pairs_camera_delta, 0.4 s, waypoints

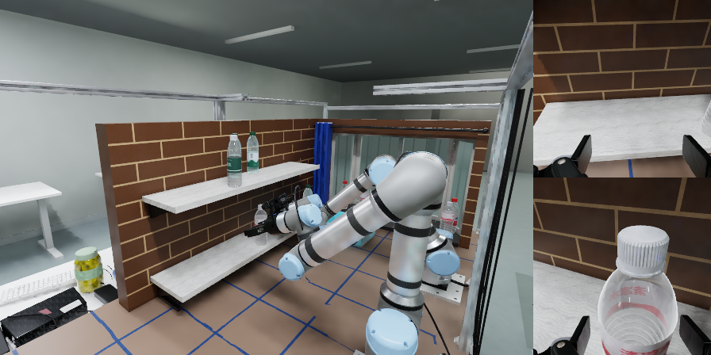R -29 227 1427, -88 35 33, 26 -22 94, 88. L -55 211 1117, -66 27 70, 69 -16 71, 88. Camera 774, 0 -97 -22

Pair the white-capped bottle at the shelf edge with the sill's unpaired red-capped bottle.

R: position x=-9 y=+5 z=+4 rotation rx=-0.1 ry=+0.1 rz=+0.0 | L: position x=+0 y=+0 z=+0 rotation rx=-0.1 ry=-0.1 rz=+0.0
